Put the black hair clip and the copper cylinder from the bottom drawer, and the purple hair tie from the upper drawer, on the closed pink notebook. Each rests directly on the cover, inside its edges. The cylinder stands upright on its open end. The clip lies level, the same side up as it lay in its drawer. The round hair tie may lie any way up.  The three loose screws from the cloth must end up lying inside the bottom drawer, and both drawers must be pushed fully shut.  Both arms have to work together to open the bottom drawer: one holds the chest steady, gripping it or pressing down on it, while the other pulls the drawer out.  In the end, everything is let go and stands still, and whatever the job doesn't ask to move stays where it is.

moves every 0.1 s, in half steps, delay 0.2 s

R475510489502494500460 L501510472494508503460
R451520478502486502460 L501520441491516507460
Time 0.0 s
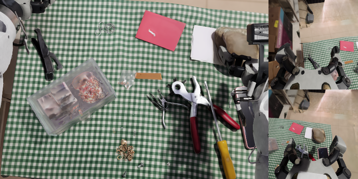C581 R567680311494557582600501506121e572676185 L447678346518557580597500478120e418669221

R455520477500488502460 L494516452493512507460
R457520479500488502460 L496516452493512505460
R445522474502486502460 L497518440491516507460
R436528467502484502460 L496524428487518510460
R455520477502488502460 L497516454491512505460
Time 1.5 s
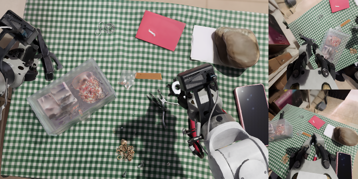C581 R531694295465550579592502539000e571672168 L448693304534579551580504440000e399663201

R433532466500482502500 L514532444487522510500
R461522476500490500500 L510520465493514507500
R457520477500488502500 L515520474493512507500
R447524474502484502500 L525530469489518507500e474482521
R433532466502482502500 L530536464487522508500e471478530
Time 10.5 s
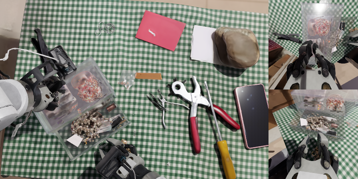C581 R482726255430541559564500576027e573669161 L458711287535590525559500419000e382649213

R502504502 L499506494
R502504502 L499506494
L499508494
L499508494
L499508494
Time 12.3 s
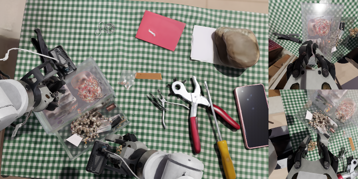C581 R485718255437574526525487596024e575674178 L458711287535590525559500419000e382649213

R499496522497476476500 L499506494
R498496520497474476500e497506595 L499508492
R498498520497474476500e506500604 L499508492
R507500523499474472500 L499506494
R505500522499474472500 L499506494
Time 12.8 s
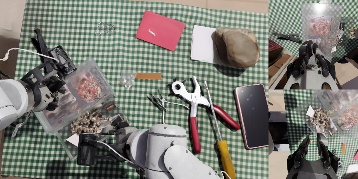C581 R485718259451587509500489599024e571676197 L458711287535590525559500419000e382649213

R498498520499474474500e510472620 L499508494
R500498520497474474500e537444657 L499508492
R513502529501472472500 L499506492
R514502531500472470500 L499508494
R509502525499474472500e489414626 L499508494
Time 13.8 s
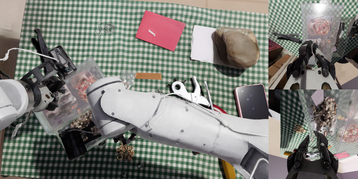C581 R487719266494599490456506590024e566651249 L458711287535590525559500419000e382649213

R504500516498484484500 L499506494
R502500514500486486500e461454529 L499508492
R505500511498484482500e457450529 L499508492
R503498512501490488500 L499506494
R503500508 L499506494
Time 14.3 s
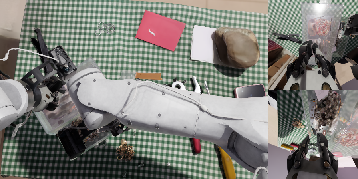C581 R488719268510599487445516582024e558642257 L458711287535590525559500419000e382649213

L499508494
L499508494
L499506494
L499506494
L499508492
L499508492
L499506494
R502516500500500500492 L499506494
R504530498500500500492 L499508494
R505540493498500498494e492494503 L499508492
R505540491e491486507 L499506492
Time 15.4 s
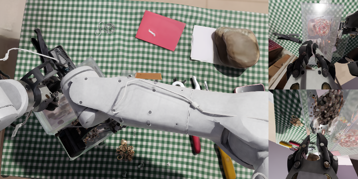C581 R488722269512599489445516582018e555639258 L458711287535590525559500419000e382649213

R502520498 L499506494
R493506495 L499508494
R486504488 L499508494
R486504486e479468513 L499506494
R486504486e476460515 L499506494
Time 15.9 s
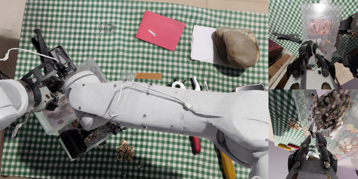C581 R487726268512599489445516582016e553637259 L458711287535590525559500419000e382649213

R493502493 L499506494
R506504503502500500507 L499506494
R515502508502500502507 L499506494
R522502514502500500505e509472511 L499506494
R513500511e499468512 L499506494
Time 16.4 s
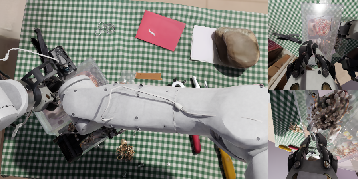C581 R487727267512599489445516582021e550633261 L458711287535590525559500419000e382649213

R509504511504500500500 L499506494
R503510506504500504500 L499506494
R500512502 L499506494
R498514502507500505500 L499506494
R496516504511500507500 L499506494
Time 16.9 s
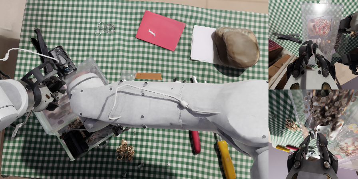C581 R488728269510599491444513582022e552630262 L458711287535590525559500419000e382649213

R498514502509502505500 L497508494
R500500500500500500500 L497508494
R500500500 L497506494
L497506494
L497506494
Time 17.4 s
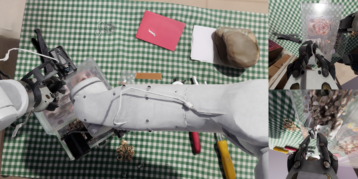C581 R488728270508600495444508582022e554629262 L458711287535590525559500419000e382649213

L497506494
L497506494
R500500498496500496500 L497506494
R502500496491500493500 L497506494
R500500498491502493500 L497506494
R500500496491502493500 L497506494
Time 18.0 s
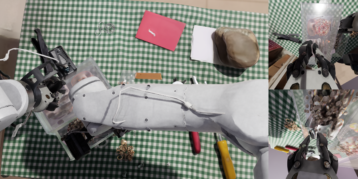C581 R489728269510599492444512582022e553629262 L458711287535590525559500419000e382649213

R500502498496500496500 L497506494
R498506500e488490501 L497506494
R500508498e488490501 L497506494
R502508502 L497506494
R500508504504500502500 L497506494
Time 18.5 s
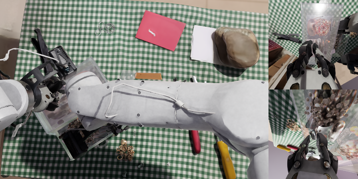C581 R488729268512599489445516582022e550629262 L458711287535590525559500419000e382649213

R498506504509500505500 L497506494
R498506502511500507500 L499506494
R498506502509500507500 L499506494
L497506494
R504502498 L497506494
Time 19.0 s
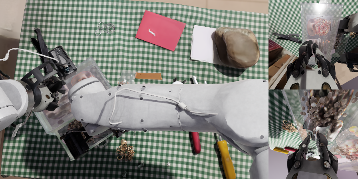C581 R488730270508600496445508583022e551629262 L458711287535590525559500419000e382649213

R502502498500500498477 L499506494
R502502498500500498477 L499506494
R500500500500500500484 L497506494
R500500500500500500484 L497506494
R500500500500500500484 L499506494
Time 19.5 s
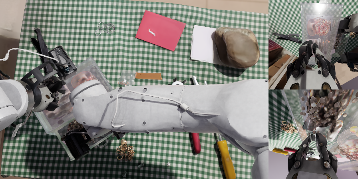C581 R488730270508600497444507583017e553628262 L458711287535590525559500419000e382649213

L499506494
L497506494
L497506494
L499506494
L499506494
L497506494
L497506494
L499506494
R500484500 L499506494
R500466500 L497506494
R505440509500504502490 L497506494
R512424519502506502490 L499506494
R527442541504514504490 L499506494
R539468554507522505490 L497506494
R549484559507526505490 L497506494
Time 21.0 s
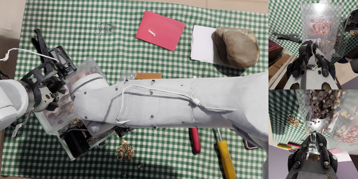C581 R491718272507600497448506585017e558622264 L458711287535590525559500419000e382649213

R545488555505524505490 L499506494
R543490559507524505490 L499506494
R541492560506526503490 L497506494
R540496564506526503490 L497506494
R538500566505526505490 L499506494
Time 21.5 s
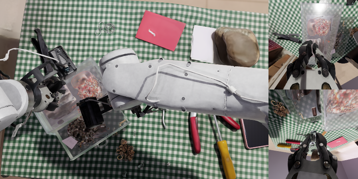C581 R502716287503600501468500595017e569619264 L458711287535590525559500419000e382649213

R538500566507524505490 L499506494
R534504566506524503490 L497506494
R532508565505526505490e511520493 L497506494
R532510565505526505490e509524493 L499506494
R532512565505526505490 L499506494
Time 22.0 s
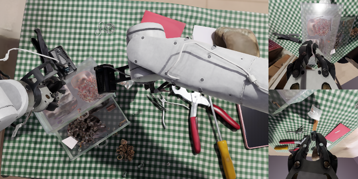C581 R511716303500600506489494599017e573620263 L458711287535590525559500419000e382649213

R530510565505526505490 L497506494
R532510565504524504490 L497506494
R530510565504524504490 L499506494
R530510565507526505490 L499506494
R530510563507526505490 L497506494
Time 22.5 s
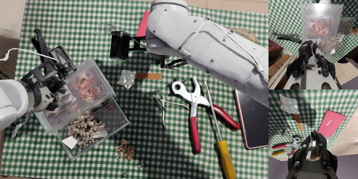C581 R519719318498600510509491599017e573624262 L458711287535590525559500419000e382649213

R529512559504524504490 L497506494
R522512552502520504490 L499506494
R517512544502516504490e473524497 L499506494
R511508529502512504490e481520496 L497506494
R506516515500508502490 L497506494
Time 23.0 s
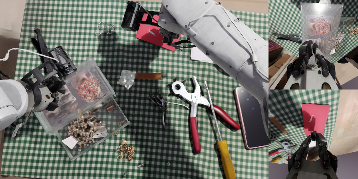C581 R527721334498599515529487595017e567627262 L458711287535590525559500419000e382649213

R503520512502504502490 L499506494
R503522508 L499506494
R504516504500504500490 L497506494
R502512502 L497506494
R498512500 L499506494
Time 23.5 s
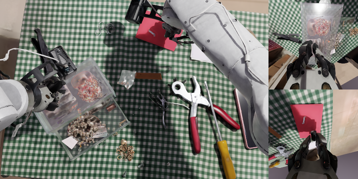C581 R528725337497599516533486593017e563631261 L458711287535590525559500419000e382649213

R500516500 L499506494
R500516498 L497506494
R500516498 L497506494
R500510500 L499506494
R500504500 L499506494
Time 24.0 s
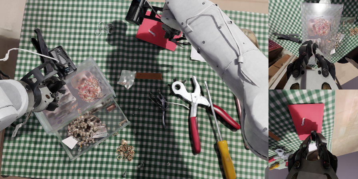C581 R528728337497599516534486593017e560632261 L458711287535590525559500419000e382649213

L497506494
R500502500500500500514 L497506494
R500502500500500500511 L499506494
R500500500500500500508 L499506494
L497506494
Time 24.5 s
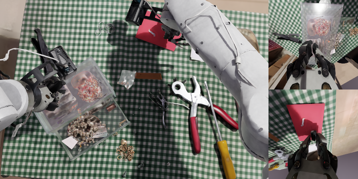C581 R528729337497599516534486593026e559633261 L458711287535590525559500419000e382649213

L497506494
L499506494
L499506494
L497506494
L497506494
L499506494
L499506494
L497506494
L497506494
L499506494
R500476498500500500493 L499506494
R501450494500500500493 L497506494
R487448475504490500495 L497506494
R472462453508480499500 L499506494
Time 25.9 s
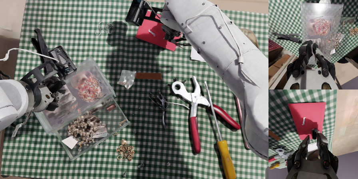C581 R529725336498599515535486593021e563631261 L458711287535590525559500419000e382649213

R466476448506478497500 L499506494
R469484445506478497500 L497506494
R467488441508476497500 L497506494
R466492436505476495500 L499506494
R464492436505476495500e523508489 L499506494
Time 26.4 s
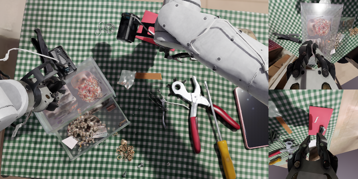C581 R521718323497598521518480596020e576626260 L458711287535590525559500419000e382649213

R464492436507474495500e521512489 L497506494
R460496434506476499500 L497506494
R460494434506476497500 L499506494
R466496434505476495500 L499506494
R464494434508476497500 L497506494
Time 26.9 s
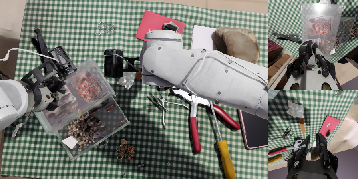C581 R512716308496596527496473596020e581627259 L458711287535590525559500419000e382649213

R464492438508476497500 L497506494
R462492436505474495500 L499506494
R462494438507476495500 L499506494
R455498441508476497500e480514502 L497506494
R451500441507474495500e472514505 L497506494
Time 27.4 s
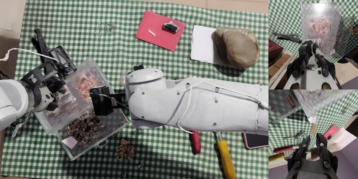C581 R503714292494594532475467591020e580627259 L458711287535590525559500419000e382649213

R449502442505476495500 L499506494
R448508450506476497500 L499506494
R451512459504480498500 L497506494
R458512465504482498500 L497506494
R465508474504486498500 L499506494
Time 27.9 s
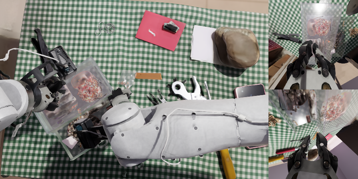C581 R491715280490593536457463582020e573629260 L458711287535590525559500419000e382649213

R478508481502490498500 L499506494
R485514490502494498500e477494507 L497506494
R491520495e478494505 L497506494
R494516501 L499506494
R496514500500498500500 L499506494
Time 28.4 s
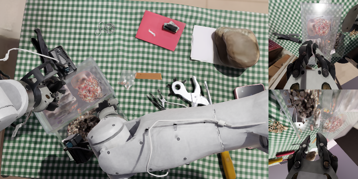C581 R486718275488592537450462578020e567630261 L458711287535590525559500419000e382649213

R494516499 L497506494
R494516497500498500500 L497506494
R494516497 L499506494
R496512498 L499506494
R498506498 L497506494
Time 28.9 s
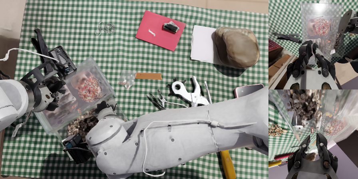C581 R485721275488592537449462577020e564630261 L458711287535590525559500419000e382649213

Re492492503 L497506494
Re492492503 L499506494
L499506494
L497506494
L497506494
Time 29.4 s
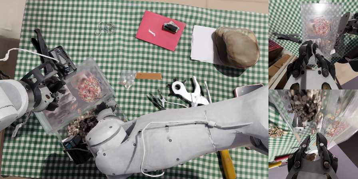C581 R485722275488592537449462577020e563631261 L458711287535590525559500419000e382649213

L499506494
L499506494
L497506494
L497506494
L499506494
R499516506502498500500 L499506494
R497532512 L497506494
R499538508 L497506494
R498532504 L499506494
R496524502500500500495 L499506494
R498520502500500500495 L497506494
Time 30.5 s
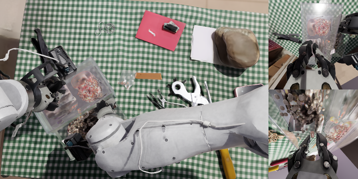C581 R484728277487592538448461576020e562632261 L458711287535590525559500419000e382649213

R500516500 L497506494
R500512500 L499506494
R504508496496500496500 L499506494
R507504491489500493500 L497506494
R507502491487500491500 L497506494
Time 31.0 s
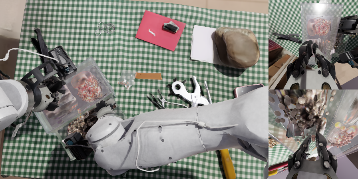C581 R483731277488592537448462577015e560634260 L458711287535590525559500419000e382649213

R507502491487500489500 L499506494
R507502491487502489500 L499506494
R507502491487502491500 L497506494
R507502491487500491500 L497506494
R507502489487500491500 L497506494
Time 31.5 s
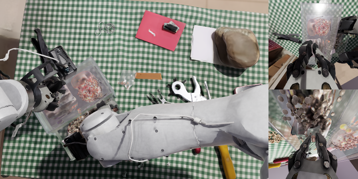C581 R485731275495596527446475580014e558633261 L458711287535590525559500419000e382649213

R507502491487500491500 L499506494
R507502491487500491500 L499506494
R505500495493500495500 L497506494
L497506494
R502500498500500500485 L497506494
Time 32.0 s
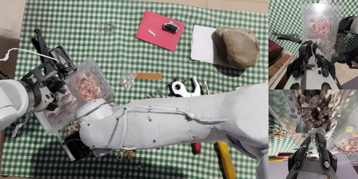C581 R486732273502599516445488582015e556633261 L458711287535590525559500419000e382649213

R502500498500500500485 L499506494
R502500500500500500487 L499506494
R500500500500500500487 L497506494
R500500500500500500487 L497506494
L499506494
L499506494
L497506494
L497506494
L497506494
L499506494
L499506494
L497506494
R498478498 L497506494
R498454498 L497506494
R499430506501504506490 L499506494
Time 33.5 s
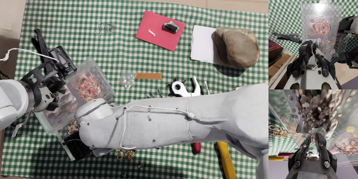C581 R487731272503599516445488582014e558632261 L458711287535590525559500419000e382649213

R503420512501508512490 L499506494
R517448526503514522490 L497506494
R526478535502520530490 L497506494
R539496538502524532490 L497506494
R537496538502522532490 L497506494
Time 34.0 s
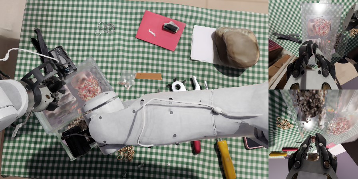C581 R490718277490598517455480587014e569627261 L458711287535590525559500419000e382649213

R534500534500522530490 L499506494
R531500537500522532490 L499506494
R529500537502522532490 L497506494
R529500539502524530490 L497506494
R525500539500522532490 L497506494
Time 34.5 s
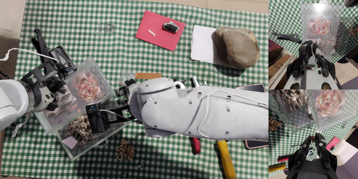C581 R498717287466591523480469593014e589628254 L458711287535590525559500419000e382649213

R525500543500522532490 L499506494
R532502547502524530490 L499506494
R527500545502524530490e535526458 L497506494
R527500543500524530490e530528460 L497506494
R527500545500524532490 L497506494
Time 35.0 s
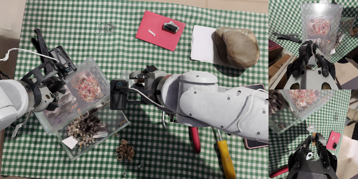C581 R504716298447578533508466594014e601632245 L458711287535590525559500419000e382649213

R529502545502524532490 L499506494
R529504545502524530490 L499506494
R527504543500522530490 L497506494
R527500545500522530490 L497506494
R530502547502524530490 L497506494
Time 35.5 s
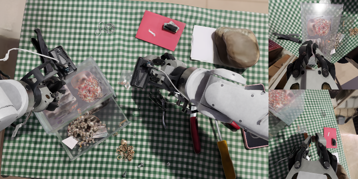C581 R510715309434561545535472589014e605637237 L458711287535590525559500419000e382649213

R529502545502524532490 L497506494
R529504543502524532490 L497506494
R527502545502522530490 L497506494
R525502543500522530490 L499506494
R526500545500522532490 L499506494
